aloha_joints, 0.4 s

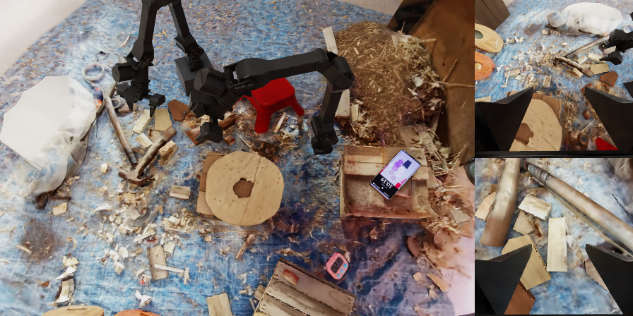R joints -72 98 32 -1 -13 -27, 305 -333 64, 42 16 -90, 35 -94 -1, 86. L joints 2 93 86 -47 1 7, 326 47 321, 45 -40 -80, -71 -70 -5, 86. Camera 706 525 1141, -39 -33 -86, -65 76 0
[0.036, 1.618, 1.504, -0.815, 0.015, 0.114, 1.00, -1.265, 1.707, 0.554, -0.014, -0.227, -0.468, 1.00]

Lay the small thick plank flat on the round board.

[0.091, 2.041, 1.770, -0.856, 0.039, 0.233, 1.00, -1.264, 1.707, 0.554, -0.014, -0.227, -0.468, 1.00]
